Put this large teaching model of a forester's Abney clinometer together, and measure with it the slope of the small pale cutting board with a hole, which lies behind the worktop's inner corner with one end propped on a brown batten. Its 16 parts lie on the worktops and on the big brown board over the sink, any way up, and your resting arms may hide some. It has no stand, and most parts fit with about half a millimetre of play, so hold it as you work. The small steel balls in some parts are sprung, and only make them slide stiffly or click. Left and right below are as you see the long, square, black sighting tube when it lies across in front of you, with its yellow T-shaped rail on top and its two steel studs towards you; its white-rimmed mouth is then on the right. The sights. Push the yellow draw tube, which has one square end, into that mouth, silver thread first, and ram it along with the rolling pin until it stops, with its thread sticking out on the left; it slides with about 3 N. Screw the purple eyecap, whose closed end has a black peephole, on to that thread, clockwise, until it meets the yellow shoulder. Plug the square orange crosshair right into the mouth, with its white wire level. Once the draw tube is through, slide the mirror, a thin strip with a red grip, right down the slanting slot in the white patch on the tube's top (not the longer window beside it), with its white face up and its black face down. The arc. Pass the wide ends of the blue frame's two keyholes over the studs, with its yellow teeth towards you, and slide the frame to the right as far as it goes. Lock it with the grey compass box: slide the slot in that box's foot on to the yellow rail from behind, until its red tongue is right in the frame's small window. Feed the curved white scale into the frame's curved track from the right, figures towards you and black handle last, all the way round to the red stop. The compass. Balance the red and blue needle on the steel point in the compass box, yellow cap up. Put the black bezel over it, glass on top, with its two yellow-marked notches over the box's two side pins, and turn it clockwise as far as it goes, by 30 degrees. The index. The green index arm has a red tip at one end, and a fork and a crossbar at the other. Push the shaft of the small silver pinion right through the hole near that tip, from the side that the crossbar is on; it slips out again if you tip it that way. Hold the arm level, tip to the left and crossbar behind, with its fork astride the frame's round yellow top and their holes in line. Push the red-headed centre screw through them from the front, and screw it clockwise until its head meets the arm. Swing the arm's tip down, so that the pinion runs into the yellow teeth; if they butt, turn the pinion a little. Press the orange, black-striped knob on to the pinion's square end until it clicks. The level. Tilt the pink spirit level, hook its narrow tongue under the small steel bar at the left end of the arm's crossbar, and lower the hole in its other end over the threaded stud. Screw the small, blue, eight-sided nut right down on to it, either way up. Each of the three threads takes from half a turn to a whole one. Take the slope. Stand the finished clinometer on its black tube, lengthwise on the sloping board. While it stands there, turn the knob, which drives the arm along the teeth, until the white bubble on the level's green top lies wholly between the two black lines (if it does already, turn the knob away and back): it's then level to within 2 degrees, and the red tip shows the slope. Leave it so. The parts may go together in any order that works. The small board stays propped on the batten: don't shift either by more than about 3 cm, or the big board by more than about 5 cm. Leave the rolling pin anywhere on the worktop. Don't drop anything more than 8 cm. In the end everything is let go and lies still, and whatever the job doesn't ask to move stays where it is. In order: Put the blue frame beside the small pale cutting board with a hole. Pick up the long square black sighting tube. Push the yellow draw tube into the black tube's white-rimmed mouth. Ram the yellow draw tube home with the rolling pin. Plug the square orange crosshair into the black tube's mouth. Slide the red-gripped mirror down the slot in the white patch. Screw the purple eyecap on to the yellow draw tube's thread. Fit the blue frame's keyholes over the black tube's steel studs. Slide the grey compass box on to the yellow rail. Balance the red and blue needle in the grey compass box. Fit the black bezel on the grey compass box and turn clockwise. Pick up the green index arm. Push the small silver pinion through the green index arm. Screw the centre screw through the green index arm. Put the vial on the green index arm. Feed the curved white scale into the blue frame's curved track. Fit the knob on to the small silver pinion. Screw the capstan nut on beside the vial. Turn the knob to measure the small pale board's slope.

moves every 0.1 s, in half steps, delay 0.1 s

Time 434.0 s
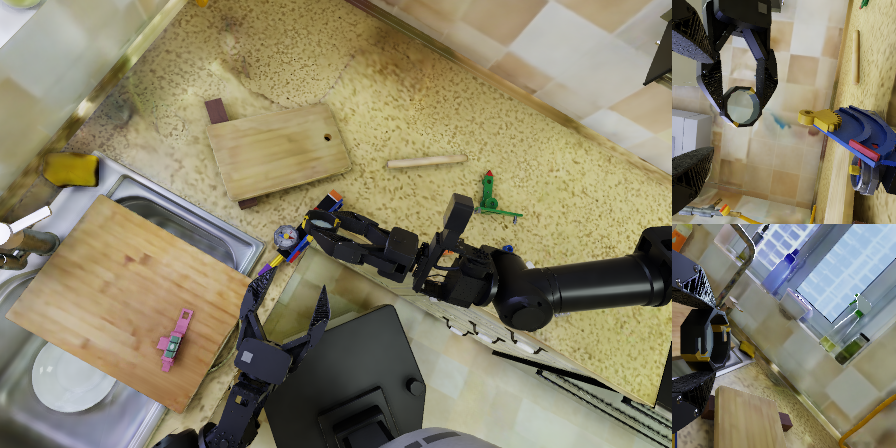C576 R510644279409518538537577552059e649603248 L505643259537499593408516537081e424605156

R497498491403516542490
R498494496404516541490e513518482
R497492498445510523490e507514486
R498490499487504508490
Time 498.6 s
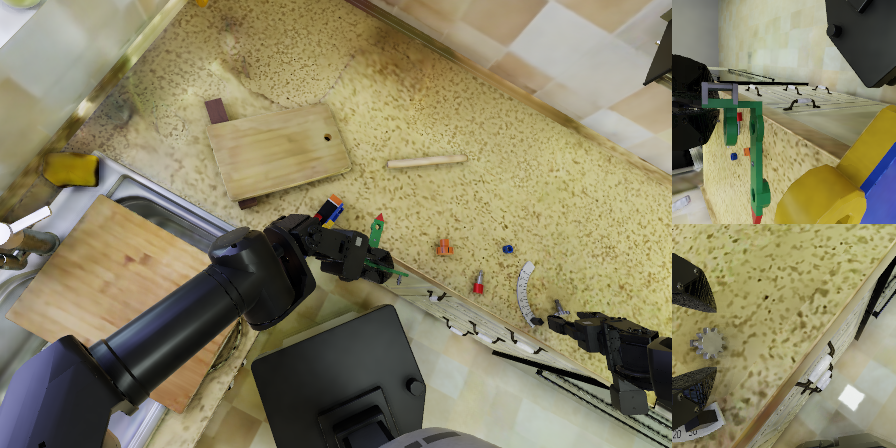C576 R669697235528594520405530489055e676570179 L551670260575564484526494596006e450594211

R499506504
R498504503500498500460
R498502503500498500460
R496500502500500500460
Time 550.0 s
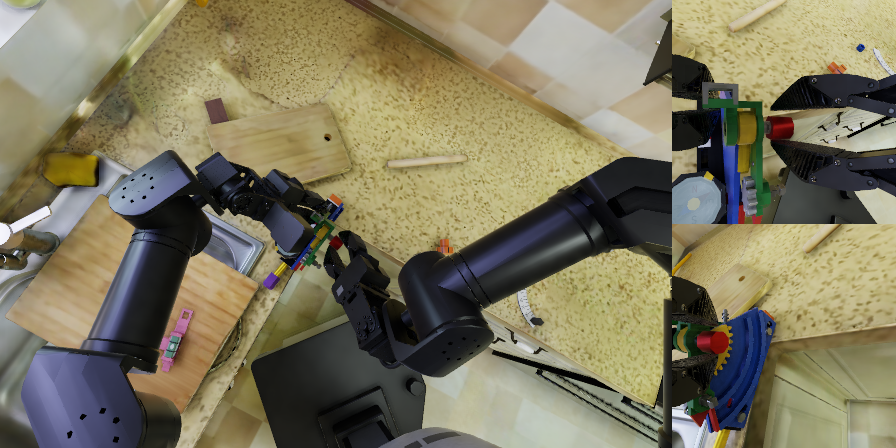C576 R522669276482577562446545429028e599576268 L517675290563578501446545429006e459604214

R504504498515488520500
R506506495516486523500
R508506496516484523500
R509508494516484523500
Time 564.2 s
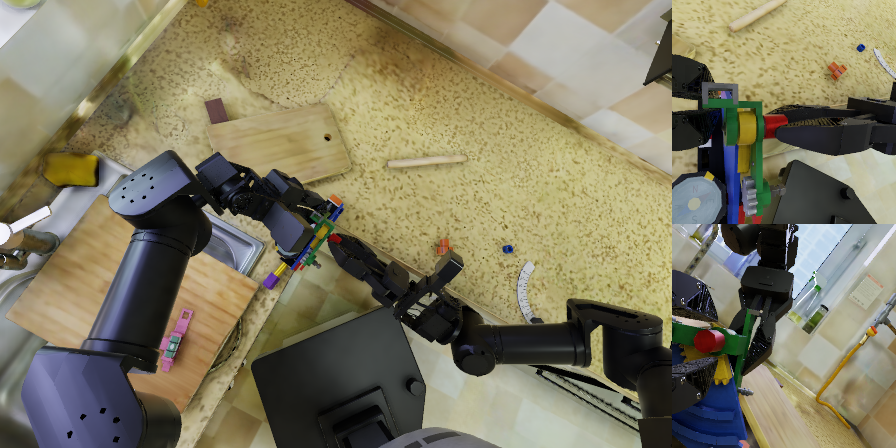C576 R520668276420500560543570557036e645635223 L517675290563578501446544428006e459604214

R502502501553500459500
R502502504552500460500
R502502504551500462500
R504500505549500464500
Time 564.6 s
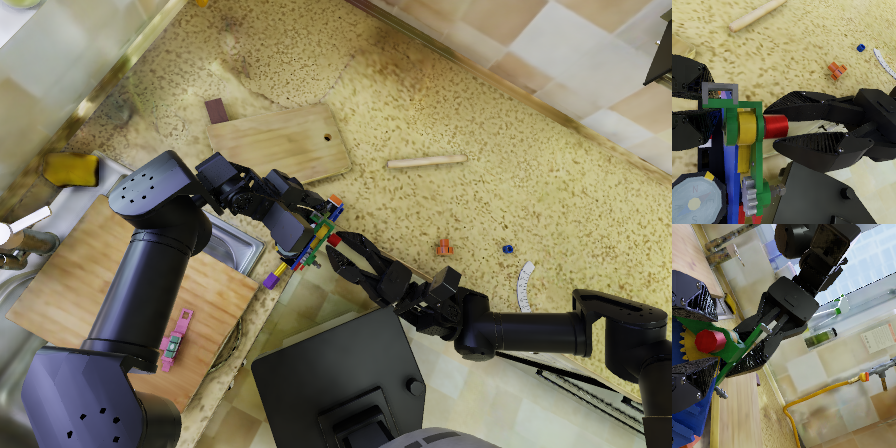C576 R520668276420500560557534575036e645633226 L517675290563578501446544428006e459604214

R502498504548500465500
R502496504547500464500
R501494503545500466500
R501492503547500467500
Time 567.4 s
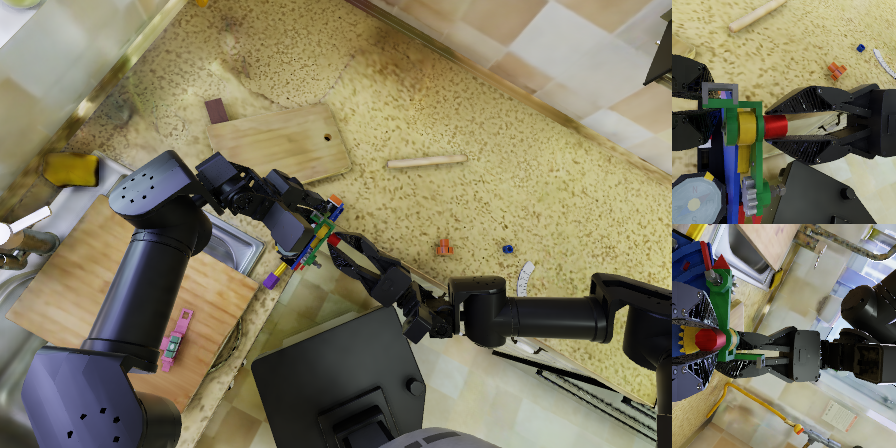C576 R520668277420501560553454571022e648627231 L517675290563578501446545428006e460604214

R500500500463500528500
R500500500463500528500
R499500502463502528500
R500500500463502528500
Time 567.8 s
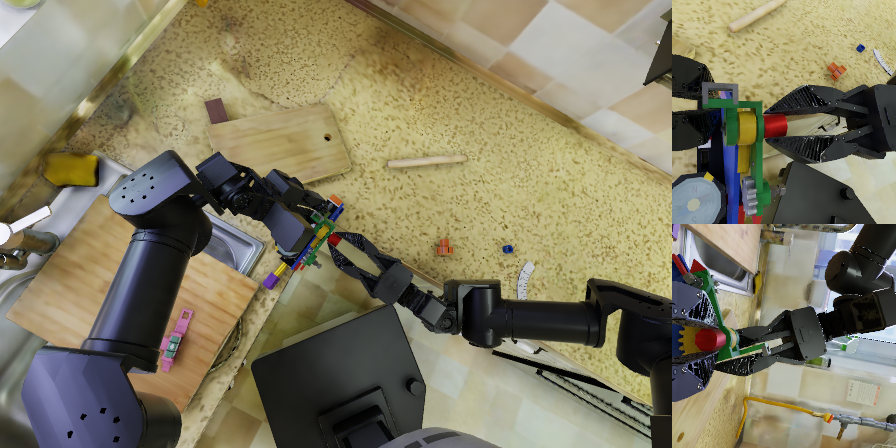C576 R520668277420501560559486579022e647629229 L517675290563578501446545429006e460604214

R500500500463500528500
R500500500462500530500
R500500500462500530500
R500500500460500530500
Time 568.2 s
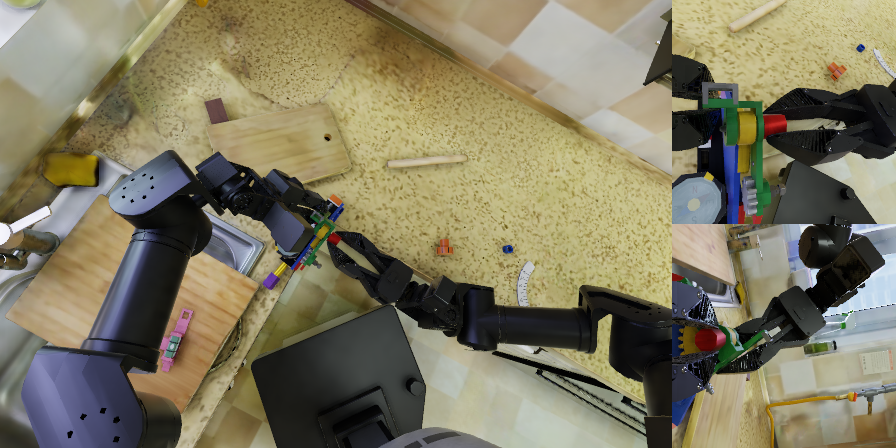C576 R520668277420500560559521578022e646632226 L517675290563578501446545429006e460604214

R500500500460502530500
R500500500460502530500
R500500500458500532500
R500500500457500534500
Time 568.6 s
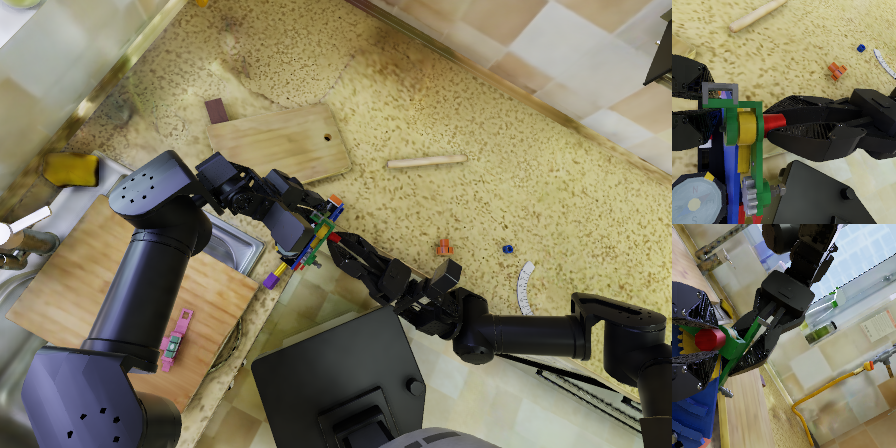C576 R520668277420500560550554567022e645635224 L517675290563578501446545428006e460604214

R500500500455502534500
R500500500453502536500
R500498500453500536500
R500498500456500533500
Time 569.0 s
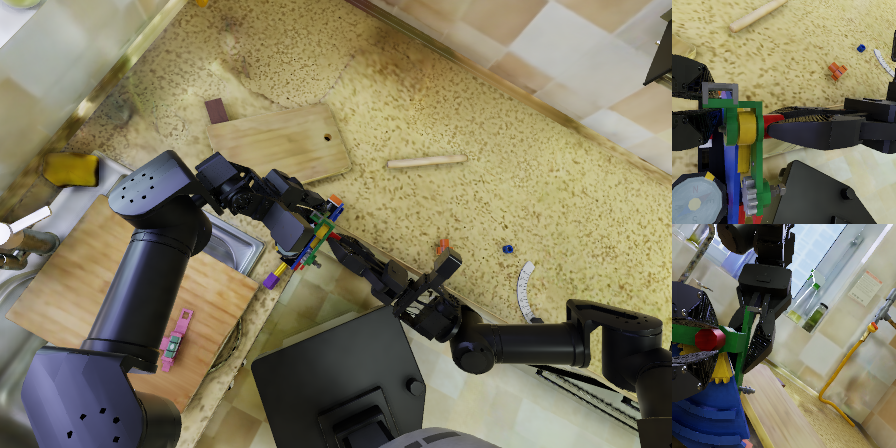C576 R520668277420500560533584544022e645636222 L516675290563578501446545428006e459604214

R501498498457500531500
R501498498458502532500
R500498500460502530500
R502500501460500530500
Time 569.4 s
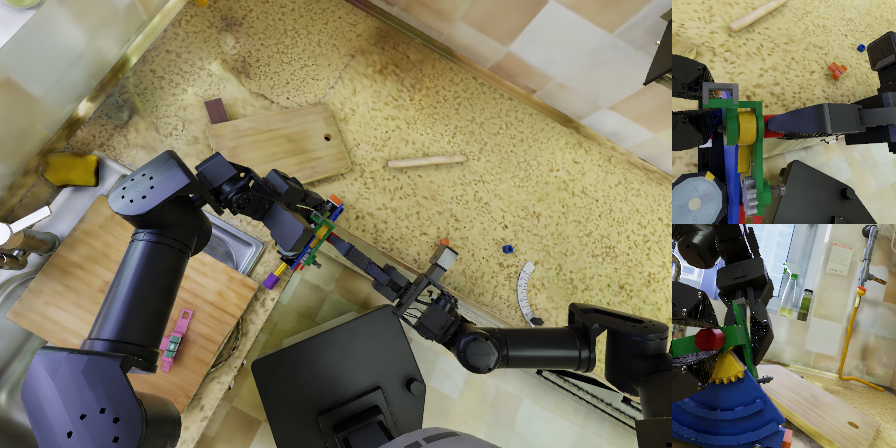C576 R519668277420500560512598515022e646636220 L516675290563578501446544428006e459604214

R502498501458500532500
R502498501458502532500
R502498501460502530500
R502498501478500518506
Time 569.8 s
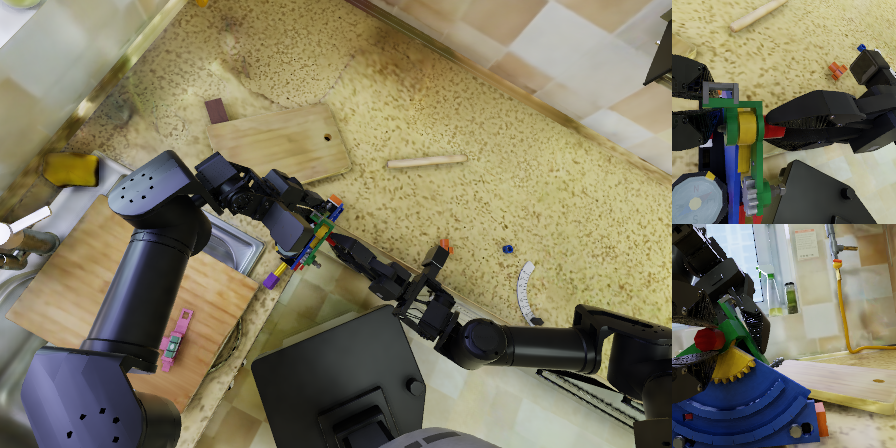C576 R519668277420501560489598485023e648635218 L516675290563578501446544428006e459604214

R502498501494500505500
hold
hold
hold
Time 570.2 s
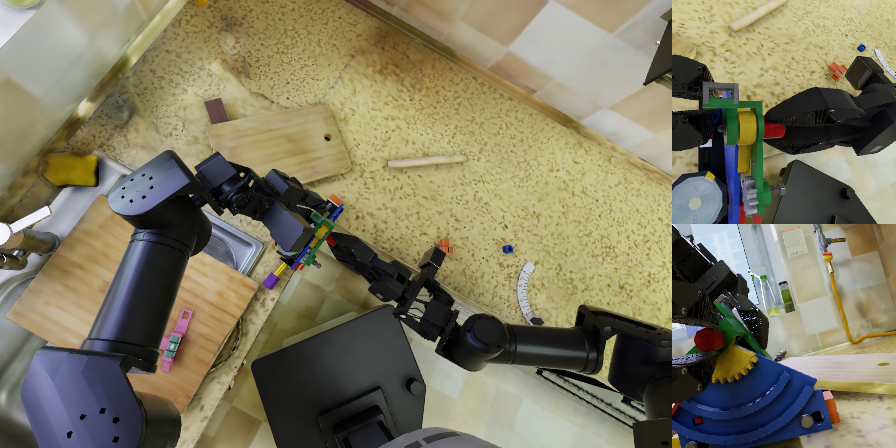C576 R519668277420501560485596479023e648635218 L516675290563578501446544428006e459604214

R502498501502500501514
R500498500502500501512
R500500500500500500510
hold
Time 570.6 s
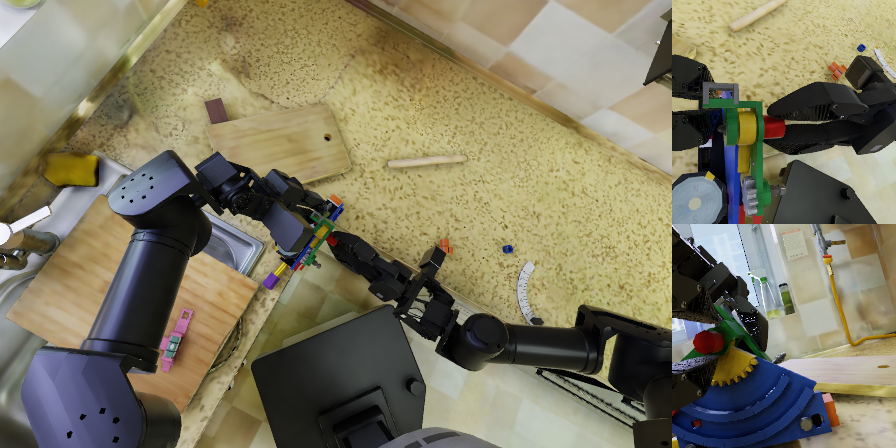C576 R519668278420500560484597479033e648635218 L516675290563578501446544428006e459604214

hold
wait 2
R507502493
R516502487
R519500486
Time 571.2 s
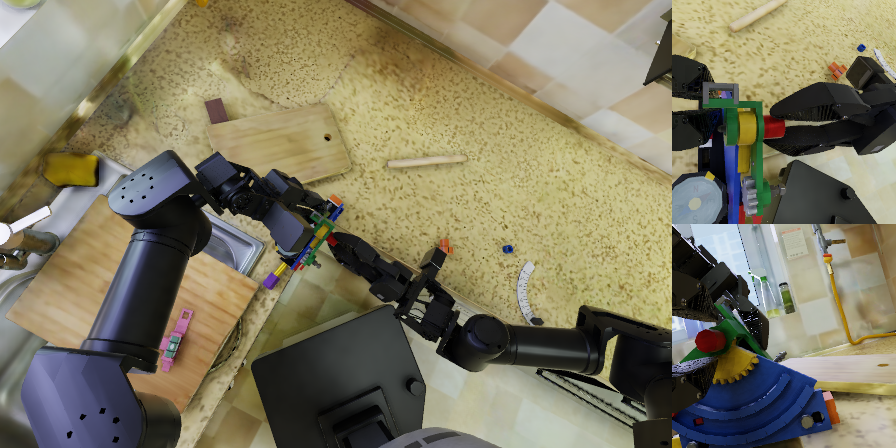C576 R520668277420500560484596479035e649635218 L516675290563578501446544428006e459604214

R511500491
R510498492500500500506
R513498492500500500506
R513498492500500500505
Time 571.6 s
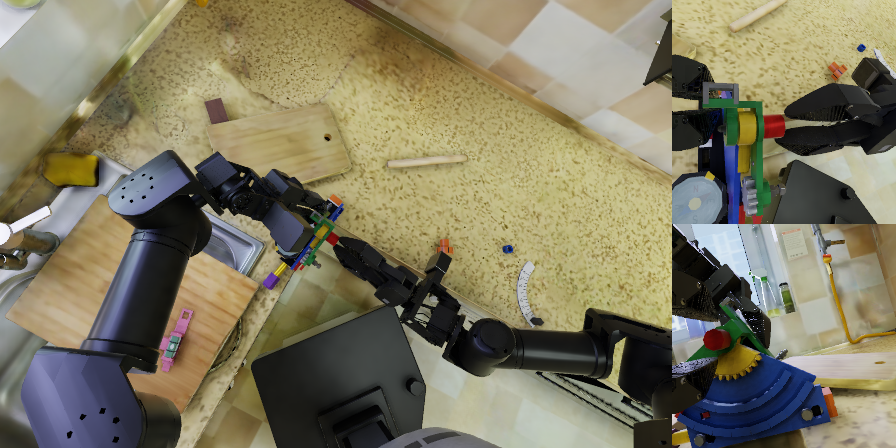C576 R523668274420501560485596478039e651633216 L516675290563578501446544428006e459604214

R510500492
R510500492
R510500492
R509498494
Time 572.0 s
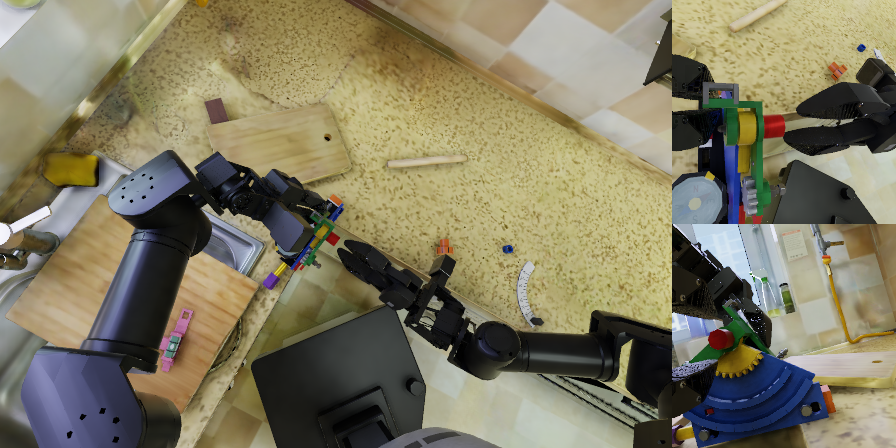C576 R525668273420501560485596478041e653632216 L516675290563578501446544428006e459604214

R508498496
R508498496
R508500496
R505500496
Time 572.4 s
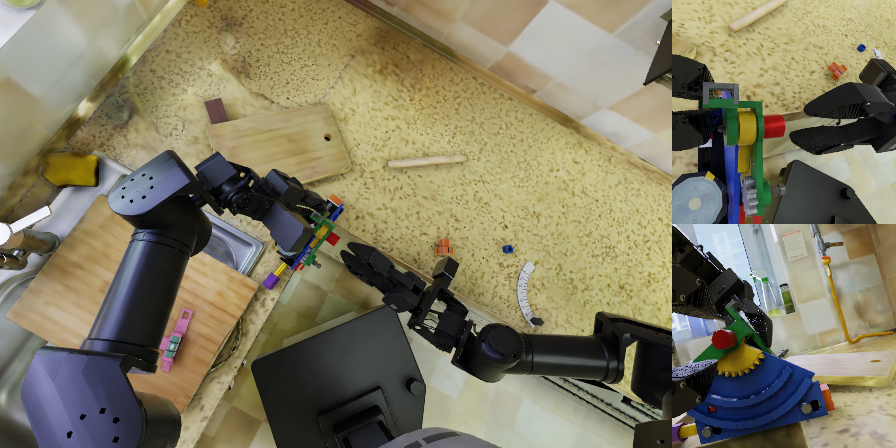C576 R527668272420501560485596478041e654631215 L516675290563578501446544428006e459604214

R505498496
R506498495
R508498496
R507498497
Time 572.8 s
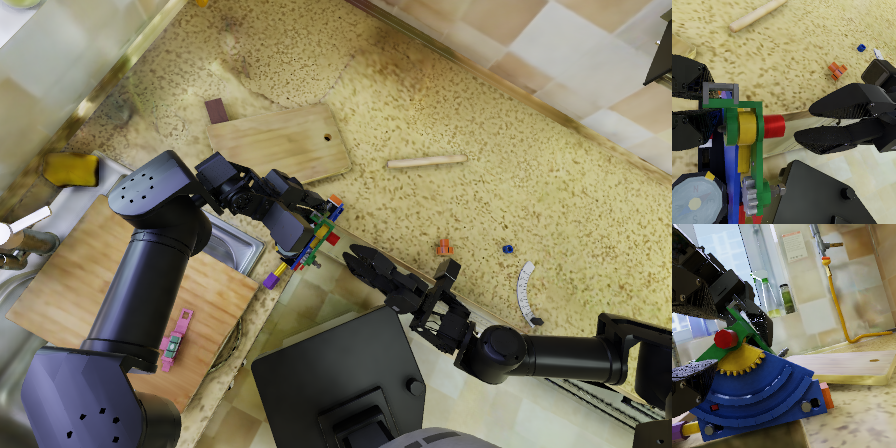C576 R528668271420501560485596478041e655630215 L516675290563578501446544428006e459604214

R507498497
R506498495
R506500495
R505500496
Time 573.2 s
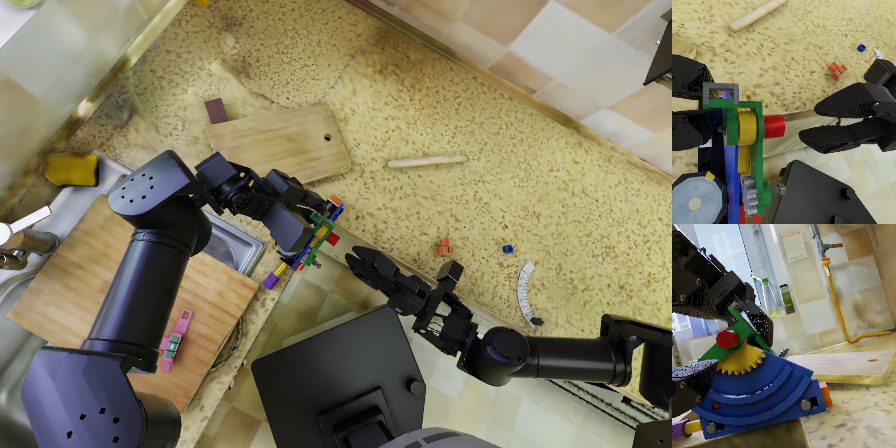C576 R529668270420501560485596478041e656629215 L516675290563578501446544428006e459604214

hold
hold
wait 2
L502498501506500495495
L503496502512500489495
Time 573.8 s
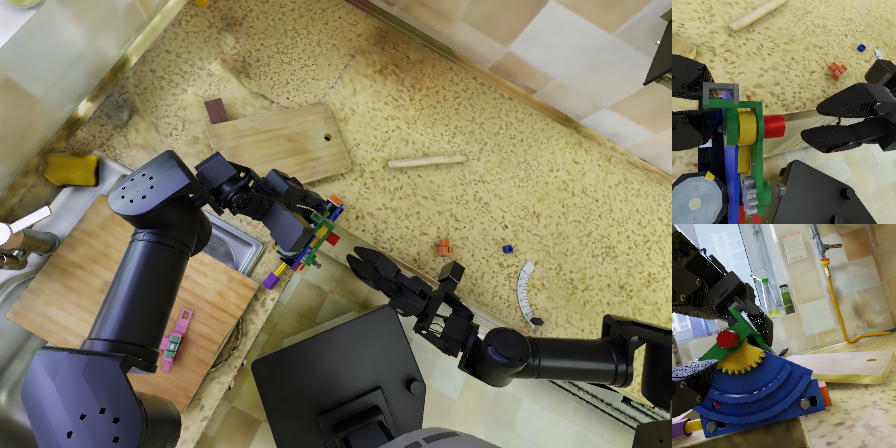C576 R530668270420501560485596478041e656629215 L517675290564577501446545429006e459604214

L501492503519500484495
L501492503522500482495
L501490503522500482495
L501490503522500482495
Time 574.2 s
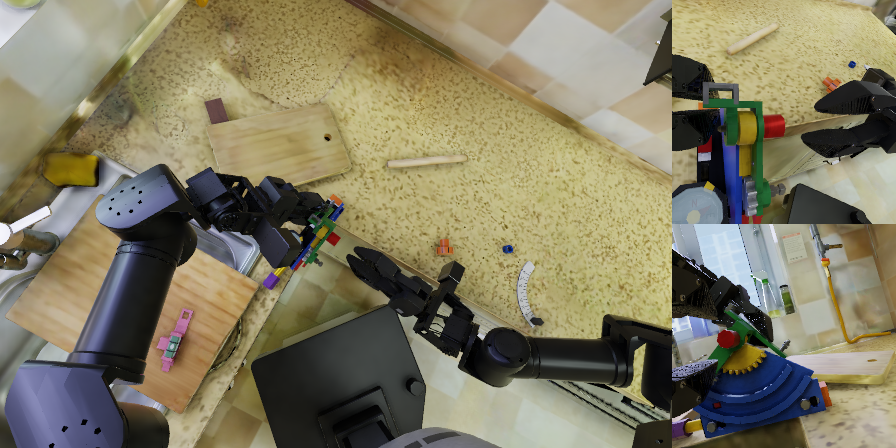C576 R530668270420501560485596478041e656629215 L518673291573567513453563438006e455606210

L501490503523500484495
L499490502521498483495
L500492500516498487495
L497496501512500489495
